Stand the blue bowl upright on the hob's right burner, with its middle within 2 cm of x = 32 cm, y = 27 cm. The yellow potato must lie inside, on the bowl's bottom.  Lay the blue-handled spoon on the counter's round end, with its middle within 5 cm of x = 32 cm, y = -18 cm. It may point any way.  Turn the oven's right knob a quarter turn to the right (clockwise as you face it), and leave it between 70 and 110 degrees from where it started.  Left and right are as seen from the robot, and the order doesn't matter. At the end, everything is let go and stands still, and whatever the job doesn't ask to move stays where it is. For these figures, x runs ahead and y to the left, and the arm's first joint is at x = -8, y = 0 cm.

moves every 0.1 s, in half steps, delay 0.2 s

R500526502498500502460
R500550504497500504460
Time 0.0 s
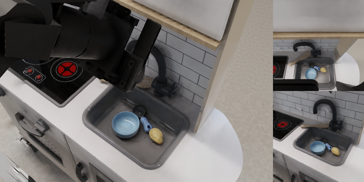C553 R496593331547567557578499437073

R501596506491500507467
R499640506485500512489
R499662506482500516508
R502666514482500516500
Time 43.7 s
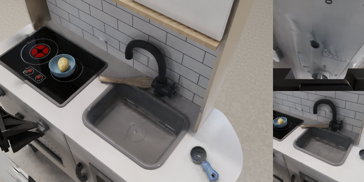C553 R438670345587511547501402520035

R495500505
R497498504
R496498502
R496496502
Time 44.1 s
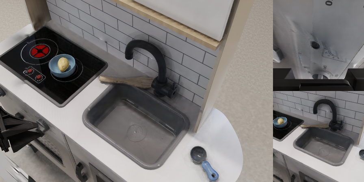C553 R438670346587511548502402520035

R498496502
R498496502
R504494501502504500465
R510494503502504500465
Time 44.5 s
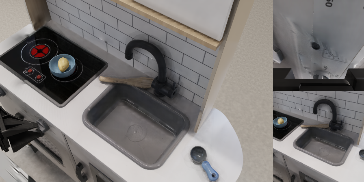C553 R438670346587511548502402519035

R510494503502504500479
R510498501502504502492
R510498501502504502492
R510498501502504502492
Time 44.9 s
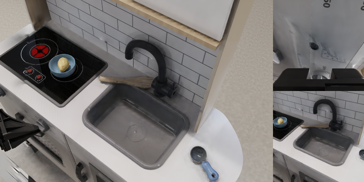C553 R438670346587511548502402519008

R510498501507504507492
R510498501512504515492
R508498501522504528492
R508498501524504535492
R508500503529504543492
R508500503530502545492
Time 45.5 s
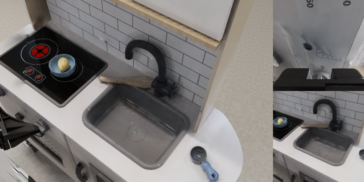C553 R438670346586515549513401508008

R508500503532500544492
R508500503532498546492
R508500503534498546492
R506500503534498546492
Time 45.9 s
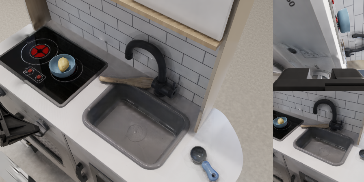C553 R437670346580529552541409488008

R506500503536500544492
R508498501536500544492
R508498501538500546492
R508500503538500548492
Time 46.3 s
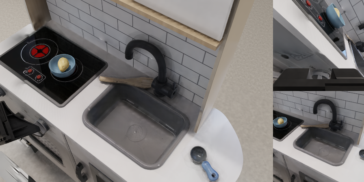C553 R437670346570539560564429472008

R506498503540502549492
R506498503543504551492
R506498503540504545492
R506498503535504542492
